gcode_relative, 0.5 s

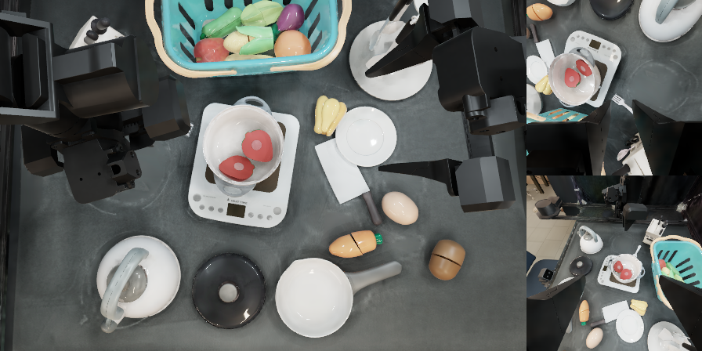R -15 -110 311, -4 76 -65, 100 4 -2, 86. L 5 158 173, -8 -23 -97, -18 96 -21, 25. Camera -110 9 706, 12 -1 -99, -6 -100 0

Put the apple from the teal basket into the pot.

T2 G91 G1 X3.8 Y84.9 Z11.3 A-8.8 B-4.2 C0.8 S25.1
